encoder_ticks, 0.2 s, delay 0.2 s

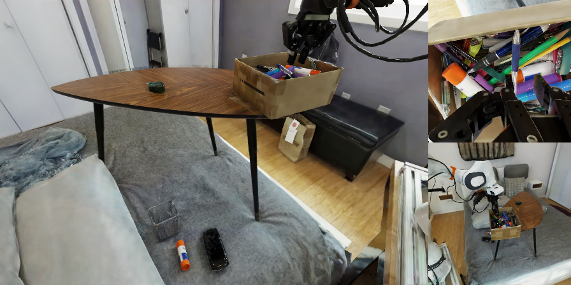R joints -11 -24 7 -141 -3 127 35, 458 -50 131, 15 -12 -98, 60 80 -1, 24. Camera 304 542 279, 46 -65 -60, -81 -59 2
1918,1771,2127,442,2016,3496,2444,24

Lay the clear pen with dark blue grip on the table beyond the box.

1915,1783,2127,428,2012,3521,2451,25
